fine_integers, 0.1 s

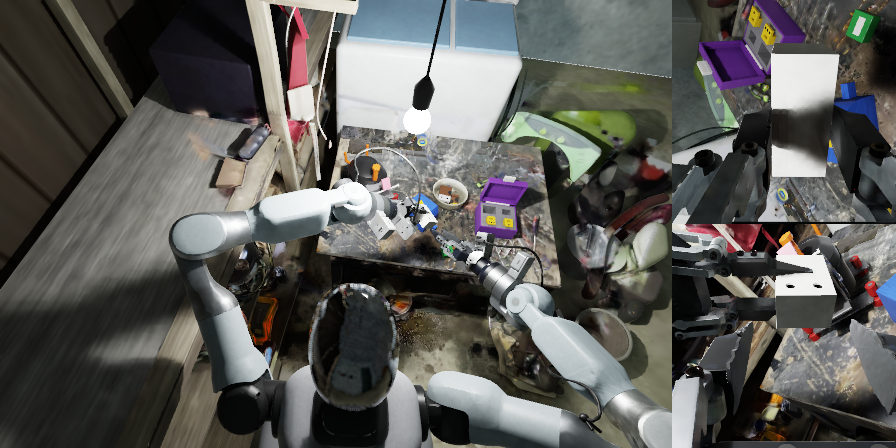R 449 -243 264, 79 56 -26, 31 -72 -62, 57. L 508 -206 252, 31 -72 -62, -28 56 -78, 30. Camera -97 19 1188, 52 2 -85, 3 -100 -1
44855,-24310,26368,-20309,761,-12373,5746,50808,-20603,25197,-5995,26255,-12748,2990

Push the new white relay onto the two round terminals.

44856,-24309,26369,-20317,761,-12366,5790,50741,-20674,25312,-6066,26230,-12779,1668
